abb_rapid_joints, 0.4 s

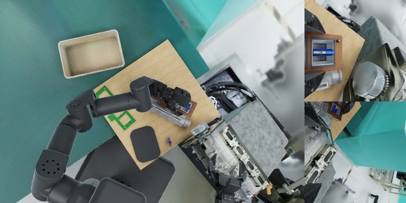R joints 25 -11 -32 -156 -2 71 41, 374 -336 271, 80 19 -57, 25 -97 2, 108. L joints -44 17 -58 -79 2 37 -53, 474 -82 97, 3 -64 -77, -100 -5 0, 78. Camera 356 33 1532, 4 3 -100, 50 -87 0
T_ROB_R: MoveAbsJ [25.4,-11.1,-31.7,-156.4,-2.3,70.9,41.2], vmax, fine, tool0;
T_ROB_R: g_MoveTo 108.0;
T_ROB_L: MoveAbsJ [-44.0,16.6,-58.4,-79.4,2.1,37.3,-52.9], vmax, fine, tool0;
T_ROB_L: g_MoveTo 78.2;

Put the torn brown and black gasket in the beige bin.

T_ROB_L: MoveAbsJ [-44.3,16.8,-58.3,-80.5,2.2,38.5,-53.2], vmax, fine, tool0;
T_ROB_L: g_MoveTo 68.9;
